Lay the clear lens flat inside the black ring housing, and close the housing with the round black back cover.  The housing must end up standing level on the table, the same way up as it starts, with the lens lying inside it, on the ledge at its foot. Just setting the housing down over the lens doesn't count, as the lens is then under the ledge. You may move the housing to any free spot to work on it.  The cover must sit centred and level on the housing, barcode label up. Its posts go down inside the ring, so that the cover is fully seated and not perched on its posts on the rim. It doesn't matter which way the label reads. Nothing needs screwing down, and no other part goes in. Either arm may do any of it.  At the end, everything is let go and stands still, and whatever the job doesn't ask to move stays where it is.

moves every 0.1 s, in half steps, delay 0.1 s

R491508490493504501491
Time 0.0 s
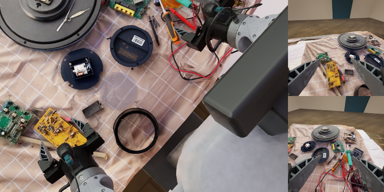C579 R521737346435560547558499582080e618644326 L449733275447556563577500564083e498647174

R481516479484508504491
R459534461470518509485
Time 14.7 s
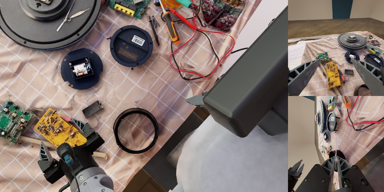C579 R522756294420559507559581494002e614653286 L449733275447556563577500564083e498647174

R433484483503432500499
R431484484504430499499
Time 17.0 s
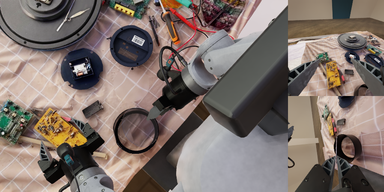C579 R497761282438562452549579537002e594667308 L449733275447556563577500564083e498647174

R478544488498500504499
R489542497
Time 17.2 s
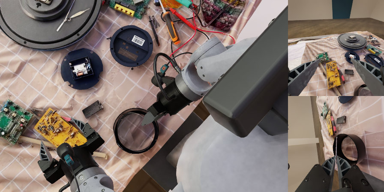C579 R496764281437560451548580537002e591668308 L449733275447556563577500564083e498647174

R493536498499500501499
R496526501
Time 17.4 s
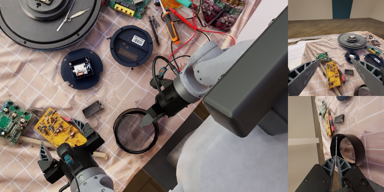C579 R495768280437559451547580536002e586670308 L449733275447556563577500564083e498647174

R498520504499500501499
R498510504
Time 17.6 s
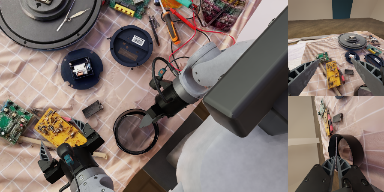C579 R495769280436559450547581535002e585670308 L449733275447556563577500564083e498647174

R500506503
hold
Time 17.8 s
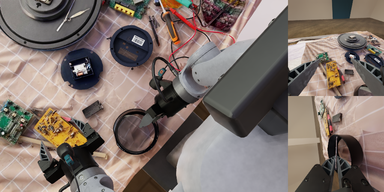C579 R495770280436559450547581535002e584670308 L449733275447556563577500564083e498647174

hold
R494494497503500500525
R489484491501500499525
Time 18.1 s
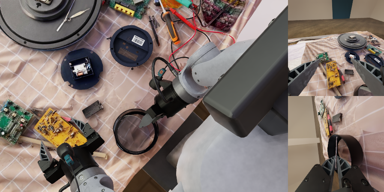C579 R495770280436559451547580536009e584670308 L449733275447556563577500564083e498647174

R493488495503500497517
R503500503505502493500
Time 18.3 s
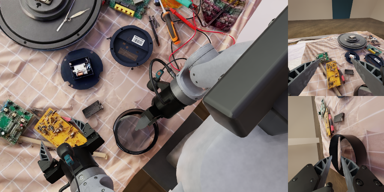C579 R494768280437561452548579538026e585670307 L449733275447556563577500564083e498647174

R510506508508502490500
R512506508509500489500
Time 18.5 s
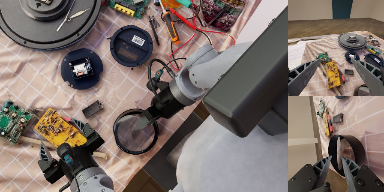C579 R494769280439564454551577539026e586670307 L449733275447556563577500564083e498647174

R512506508509500486500
R511506509509500486500
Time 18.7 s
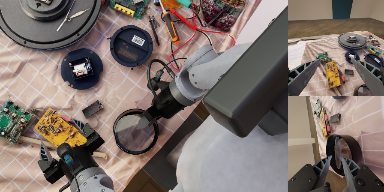C579 R496770281443569456555572542026e587670306 L449733275447556563577500564083e498647174

R510500508508500490500
R511498509508500490500
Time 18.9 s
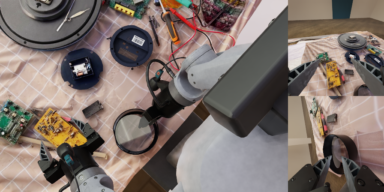C579 R497771282446573458557569545026e588669306 L449733275447556563577500564083e498647174

R515492511506500492500
R514484512503502494500
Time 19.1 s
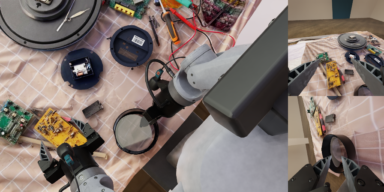C579 R498770283448576460560565547026e590669305 L449733275447556563577500564083e498647174

R518474514
R521466514
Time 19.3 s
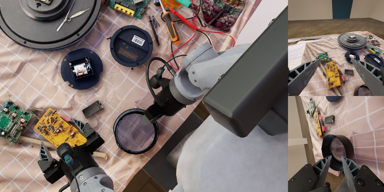C579 R499768284449576461561565546026e592668305 L449733275447556563577500564083e498647174

R515480511
R508494506
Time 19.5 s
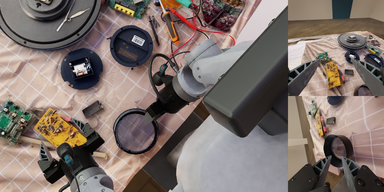C579 R501765285448576461560565546026e594667305 L449733275447556563577500564083e498647174

R504498502
hold
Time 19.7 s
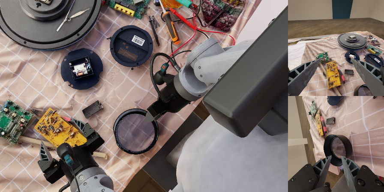C579 R501765285449576461560565546026e595667305 L449733275447556563577500564083e498647174

hold
hold
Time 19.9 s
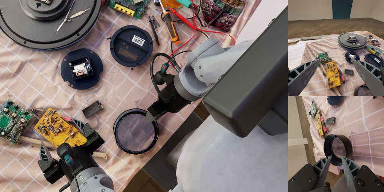C579 R501764285449576461561565546026e596666306 L450734275448558563577500564081e498648174

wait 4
R512490510 L508508515494502497490
R527480521 L513516529492502494490
R556462544 L525528563485504489485
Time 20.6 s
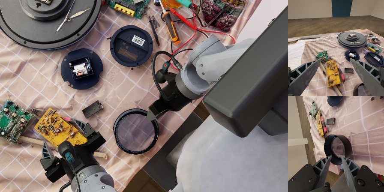C579 R503763287448576461561565546026e599665307 L451735277449560562577500563074e498650176

R581448559 L536544587477508483489
R595440571 L541546607477508481484
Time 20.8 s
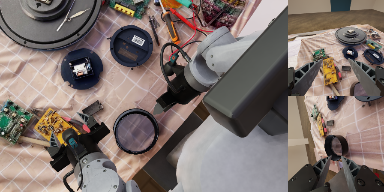C579 R510757293448576461560565545026e606660310 L455741285455570556579502561064e498656183

R600436571 L538548609474508480489
R599438570 L542548614474508480485
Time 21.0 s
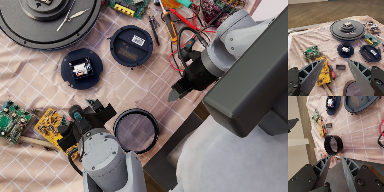C579 R519750300447575461560566545026e614653314 L460747294463579549581502558054e498663193

R599442567 L540546615474508480489
R574458549 L544548614473508479484
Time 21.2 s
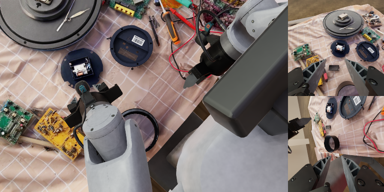C579 R530742308448576461561565546026e621643320 L466754307472588538584502555042e498670210

R551474532 L542548614474508480489
R525488512 L542548608474508480489
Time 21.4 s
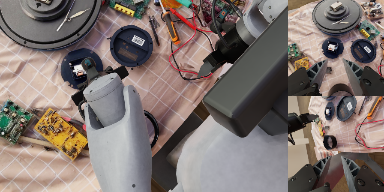C579 R534740311448576461561565546026e623639322 L469759315478592532585502553034e497672222

R510498505 L541546604474508480494
L529530579482506486500
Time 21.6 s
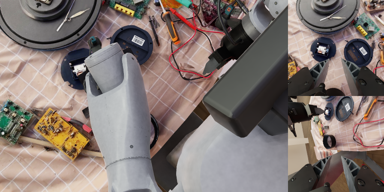C579 R535740311449576461561564546026e624638323 L474764325486596523586501551029e496672238

L517516555489504491500
L509510522493502495500
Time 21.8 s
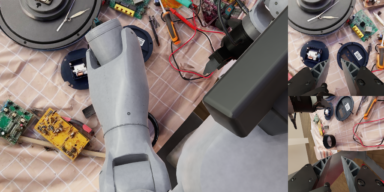C579 R535740311449576461561564546026e624638323 L476766330490598519587500549029e495670248

L502500509
Le490498501
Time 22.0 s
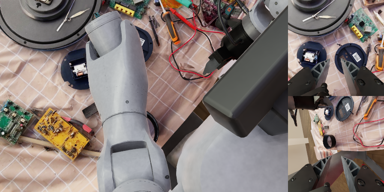C579 R535740311449576461561565546026e624638323 L476766331490598518587500549029e494669250

Le489498499
L493500501
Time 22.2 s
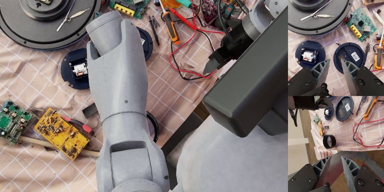C579 R535740311449576461561565546026e624638323 L477766331491598518587499549029e493669250

L496500501
hold
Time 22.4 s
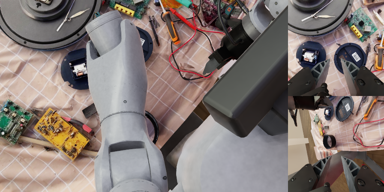C579 R535740311449576461561565546026e624638323 L476766331490598518587500549029e493669250

hold
L500508500
L500518497
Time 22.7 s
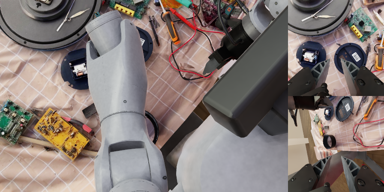C579 R535740311449576461561565546026e624638323 L476767331490598518587500549029e493669251

L505532493
L506542492
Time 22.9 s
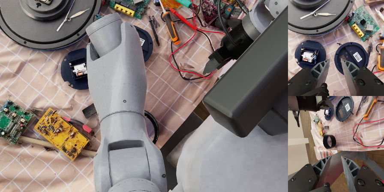C579 R535740311449576461561565546026e624638323 L476770331490598518587500549029e492669252

L505542493
L502536496
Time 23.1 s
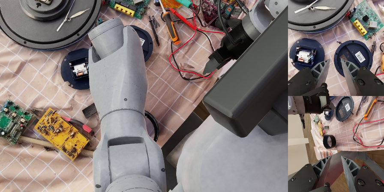C579 R535740311449576461561565546026e624638323 L477775330490598518587500549029e492668254

L499522501
L499514501
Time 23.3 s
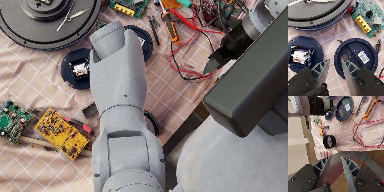C579 R535740311449576461561565546026e624638323 L477778329490598518587500549029e492667256

L500506503500500500492
L501500501500500500492
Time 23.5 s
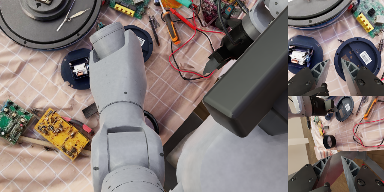C579 R535740311449576461561565546026e624638323 L477779329490598518587500549025e491666257

L501498504501500501484
L500498503500500500486
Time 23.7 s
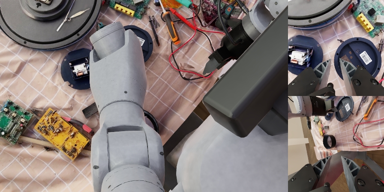C579 R535740311449576461561565546026e624638323 L477778330490598518587500549013e491666258

L503500500500502500489
L503500500500502500492
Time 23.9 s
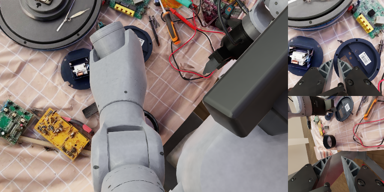C579 R535740311449576461561565546026e624638323 L477778330490598518587500549010e491666258

L501500499500500500495
L501502499500500500495
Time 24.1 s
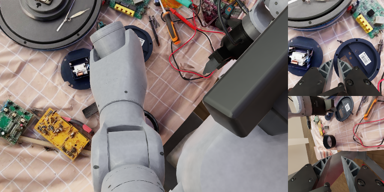C579 R535740311449576461561565546026e624638323 L477778330490598518587500549010e492666258

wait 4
L501490499
L501480499
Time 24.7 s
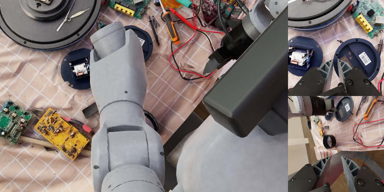C579 R535740311449576461561565546026e624638323 L477778330490598518587500549010e492667257

L500460494
L501444489
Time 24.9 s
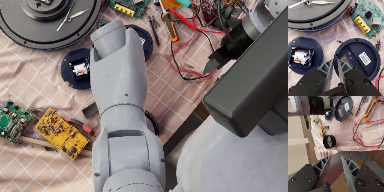C579 R535740311449576461561565546026e624638323 L477772329489598518588501548010e493669251

L503440470
L505442455501502499491
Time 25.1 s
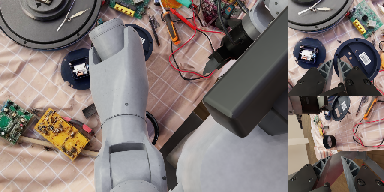C579 R535740311449576461561565546026e624638323 L477767327489598518588501548010e494670246

L509462432503508497491
L509478424506512495491e471506397
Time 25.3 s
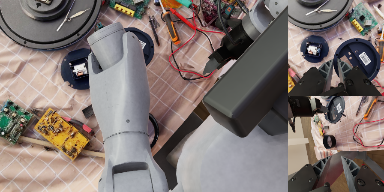C579 R535740311449576461561565546026e624638323 L478762322491598520589499546010e494672236

L513496410504518496491e450496392
L508502408504524499491
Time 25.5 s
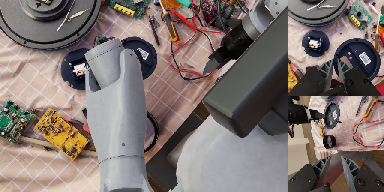C579 R535740311449576461561565546026e624638323 L479762313494597522591496541010e490672226

L514506406504526496491
L511506406507524496491
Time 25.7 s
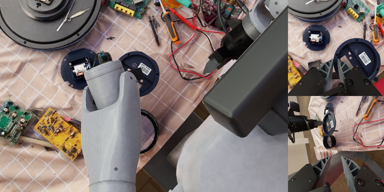C579 R535740311449576461561565546026e624638323 L481762302499597526595493530010e483669214

L511506406504524496491
L513506404504524496491e441454427
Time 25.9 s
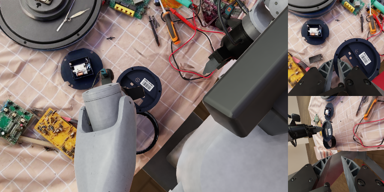C579 R535740311449576461561565546026e624638323 L482763295502596527597491524010e479666208

L511504411504522496491e443450435
L508504411503522497491
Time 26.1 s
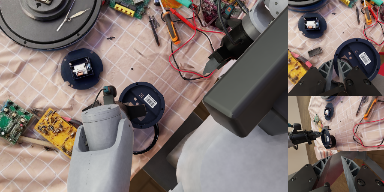C579 R535740311449576461561565546026e624638323 L484764286507596529598489516010e474661201

L504500439504516499491
L506502454501512499491
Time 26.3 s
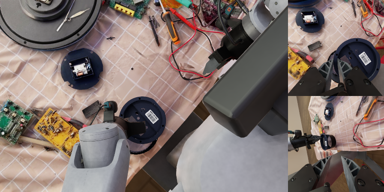C579 R535740311449576461561565546026e624638323 L484764279509595530599488509010e471658197

L505500479501506499491
L503500492
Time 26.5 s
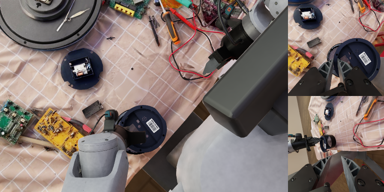C579 R535740311449576461561565546026e624638323 L484764277510595530599488507010e470656195

L503498500
L503498500
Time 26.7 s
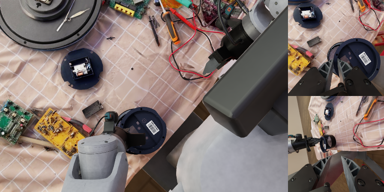C579 R535740311449576461561565546026e624638323 L485764277510595531599488507010e469656195

L503498500
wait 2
L490504504
L478508506
L473512506
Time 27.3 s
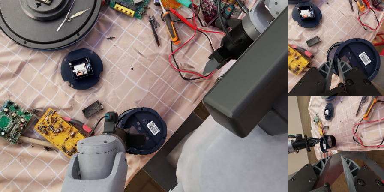C579 R535740311449576461561565546026e624638323 L482765277511595530599487507010e469656195

L477512505
L486512502
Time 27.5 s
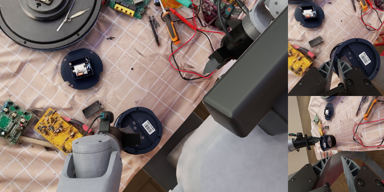C579 R535740311449576461561565546026e624638323 L481766277510595530599487507010e468656196

L490512501
L492510500
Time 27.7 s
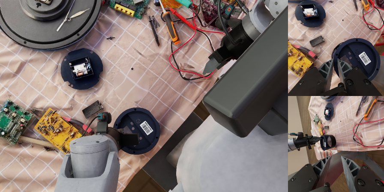C579 R535740311449576461561565546026e624638323 L480767276510595530599487507010e468656196

L490506498
L490500498
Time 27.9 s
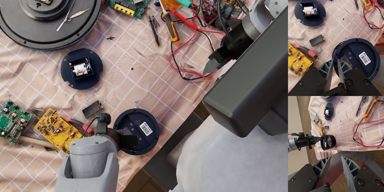C579 R535740311449576461561565546026e624638323 L480768276510595530599487507010e468656197

L490498498497500503491
L496498501495500507491
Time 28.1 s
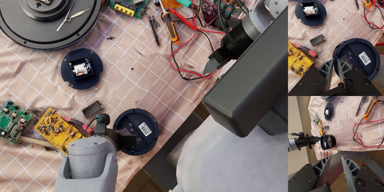C579 R535740311449576461561565546026e624638323 L479768275509595529599489507010e468656197

L500496508494500508491
L507500510494500508491
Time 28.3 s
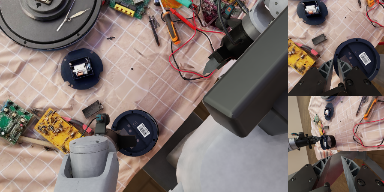C579 R535740311449576461561565546026e624638323 L479768275507596527599491507010e469657197

L505502509494500508491
L505506506494500508491
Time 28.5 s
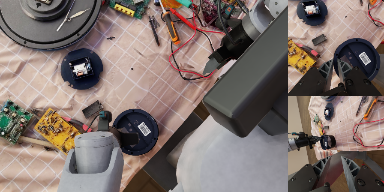C579 R535740311449576461561565546026e624638323 L479768276504597524600494507010e470658198

L501508504492500510491
L499514499494500505491
